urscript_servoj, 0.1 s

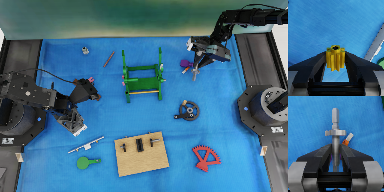R joints -56 7 36 -146 -58 24, 191 -227 63, -33 33 -89, 24 94 26, 12. L joints -4 -14 52 -1 51 -42, -19 246 65, 0 -1 -100, -78 -63 1, 27. Camera -207 3 771, 36 -1 -93, -3 -100 0
servoj([-0.9733, 0.1215, 0.6358, -2.5561, -1.0054, 0.4241]) # right
rq_move(209) # right
servoj([-0.0643, -0.2453, 0.9028, -0.0188, 0.8969, -0.7347]) # left
rq_move(152) # left

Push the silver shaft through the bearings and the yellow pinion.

servoj([-0.9716, 0.1249, 0.6361, -2.5617, -1.0133, 0.4511]) # right
rq_move(255) # right
rq_move(197) # left
